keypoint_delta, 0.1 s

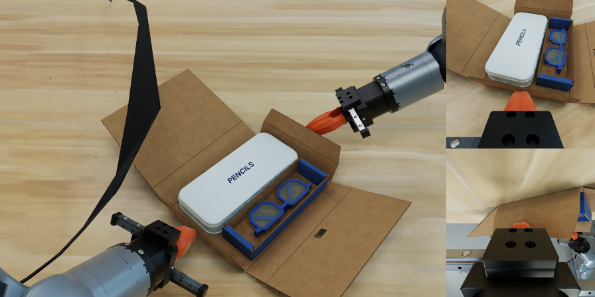R 142 469 489, -87 48 -13, 15 0 -99, 0. L -51 467 289, 41 57 72, 87 1 -50, 0. Camera 521, -1 72 69, 100 1 0

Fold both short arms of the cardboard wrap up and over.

R490496489500500501500500501 L510496511500499500500499500
